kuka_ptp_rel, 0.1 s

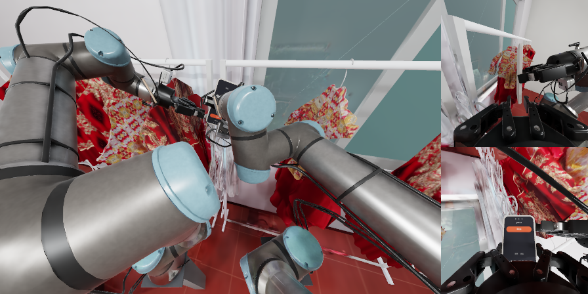R joints 113 -123 121 -155 -101 28, 373 -1 1634, 91 18 -38, -3 93 36, 80. L joints -60 -76 -86 -150 41 -51, 366 76 1610, -1 -87 -49, -98 -9 17, 35. Camera -113 -5 1851, 75 2 -66, 0 -100 -3

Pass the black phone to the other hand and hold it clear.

R: GRIP(39.1)
L: PTP_REL {A1 -0.81, A2 0.63, A3 -0.83, A4 1.00, A5 -0.54, A6 -1.14}
L: GRIP(35.2)
